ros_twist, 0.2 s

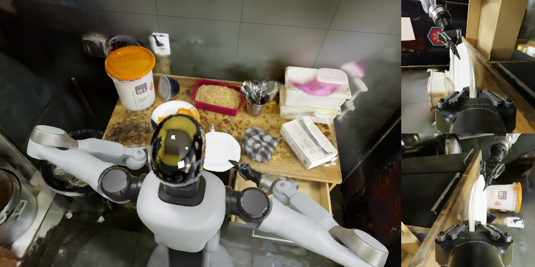R 314 -143 77, 55 78 -28, 16 23 96, 11. L 328 10 79, 36 -90 -26, -10 25 -96, 14. Camera -360 -113 1205, 58 10 -81, 16 -99 0

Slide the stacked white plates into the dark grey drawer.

right_twist: {linear: {x: 0.002, y: -0.004, z: -0.006}, angular: {x: -0.01, y: 0.01, z: -0.01}}
right_gripper: {position: 0.000}
left_twist: {linear: {x: 0.000, y: 0.000, z: 0.000}, angular: {x: 0.00, y: 0.00, z: 0.00}}
left_gripper: {position: 0.042}
